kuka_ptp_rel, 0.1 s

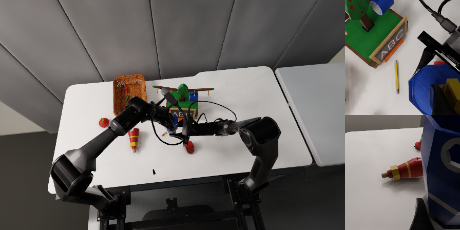R joints 21 108 -38 -66 -55 23, 278 0 147, 21 91 -35, 97 -23 0, 43. L joints -45 87 -80 -3 54 14, 276 8 282, 27 -44 -86, -85 -53 1, 14. Camera -80 21 982, 47 -3 -88, -9 -100 -1

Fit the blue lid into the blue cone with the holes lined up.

R: GRIP(29.9)
L: PTP_REL {A1 0.26, A2 0.01, A3 0.61, A4 -0.47, A5 -0.46, A6 0.60}
L: GRIP(0.0)
